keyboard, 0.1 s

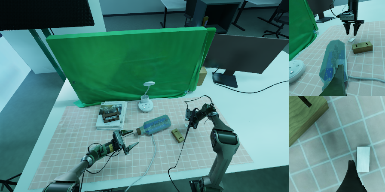R 335 859 473, -26 96 9, 28 -2 96, 46. L -76 721 305, 86 18 47, 44 18 -88, 70. Camera 916, -1 75 66, 100 2 0

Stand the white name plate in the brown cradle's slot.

R> a1 f3
